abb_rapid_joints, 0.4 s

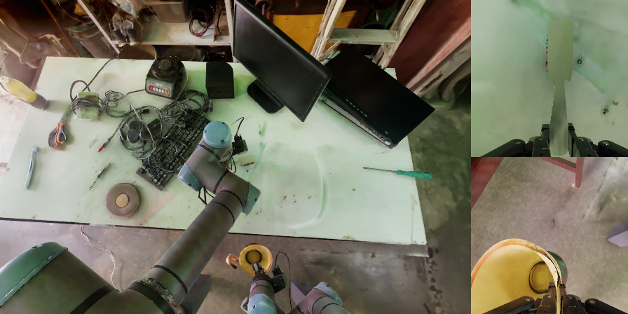R joints 133 -69 152 -178 -100 -74, 181 -19 -73, 19 -6 -98, -88 -46 -15, 5. L joints 62 -66 104 -126 -89 -137, 569 152 54, -1 3 -100, -94 -33 0, 22. Camera 321 58 948, 31 5 -95, 6 -100 -3
T_ROB_R: MoveAbsJ [133.1,-69.2,151.8,-178.4,-100.3,-74.1], vmax, fine, tool0;
T_ROB_R: g_MoveTo 5.1;
T_ROB_L: MoveAbsJ [61.6,-66.4,104.2,-126.3,-89.2,-137.2], vmax, fine, tool0;
T_ROB_L: g_MoveTo 21.8;

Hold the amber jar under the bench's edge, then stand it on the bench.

T_ROB_R: MoveAbsJ [132.6,-65.3,153.3,-183.9,-100.2,-74.6], vmax, fine, tool0;
T_ROB_R: g_MoveTo 0.0;
T_ROB_L: g_MoveTo 0.0;
